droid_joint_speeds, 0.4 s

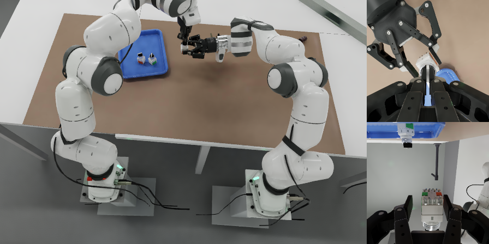R joints 3 42 20 -90 84 102 49, 581 67 160, -24 97 0, -97 -24 0, 53. L joints -15 22 -25 -79 10 99 73, 575 61 218, -1 0 -100, -94 34 1, 6. Camera -283 16 1114, 43 2 -90, 8 -100 2

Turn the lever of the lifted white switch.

[0.01, 0.00, 0.00, 0.00, 0.00, 0.02, 0.00, 0.31, 0.01, 0.00, -0.01, -0.01, 0.00, 0.00, 0.00, 1.00]
